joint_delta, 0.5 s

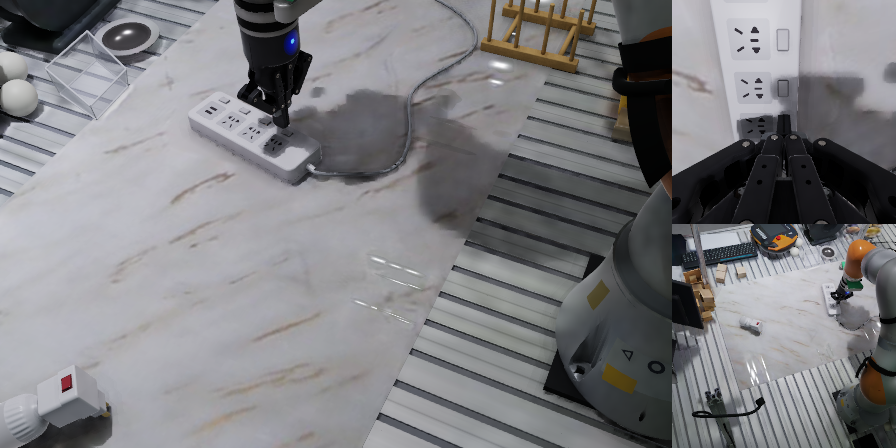R joints -14 39 0 -89 0 52 -1, 554 -133 53, 0 0 -100, -21 -98 0, 0. Camera 88 554 743, 33 -58 -74, -89 -45 -4

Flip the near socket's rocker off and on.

R499482500455501475499499
